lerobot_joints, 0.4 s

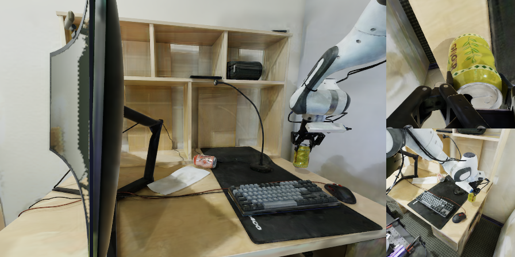R joints -19 34 -3 -103 5 153 -9, 675 -268 128, 26 -9 -96, 32 95 0, 56. Camera 17 399 355, 97 -16 -16, -16 -99 1
{"j1.pos": -19.2, "j2.pos": 33.8, "j3.pos": -2.7, "j4.pos": -103.0, "j5.pos": 5.4, "j6.pos": 153.0, "j7.pos": -8.9, "grip.pos": 63}

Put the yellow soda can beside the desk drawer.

{"j1.pos": -19.4, "j2.pos": 37.6, "j3.pos": -3.2, "j4.pos": -100.2, "j5.pos": 5.6, "j6.pos": 152.6, "j7.pos": -7.5, "grip.pos": 17}
